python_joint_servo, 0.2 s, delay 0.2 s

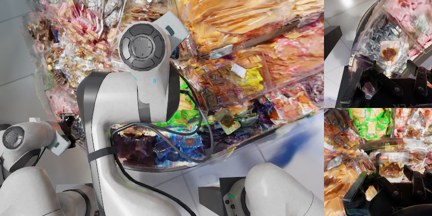R joints -45 -73 67 -130 61 113 7, 429 21 1231, 47 -3 -88, 11 99 3, 65. L joints -67 -63 133 -156 120 152 48, 302 366 814, 25 -23 -94, 97 0 26, 78. Camera 78 9 1852, 28 -1 -96, -4 -100 0
right.servo_j([-0.783, -1.279, 1.167, -2.277, 1.056, 1.976, 0.126])
right.gripper.move(0.065)
left.servo_j([-1.172, -1.098, 2.321, -2.721, 2.089, 2.648, 0.837])
left.gripper.move(0.078)

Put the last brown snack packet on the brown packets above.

right.servo_j([-0.903, -1.208, 1.274, -2.205, 1.116, 2.114, 0.030])
right.gripper.move(0.064)
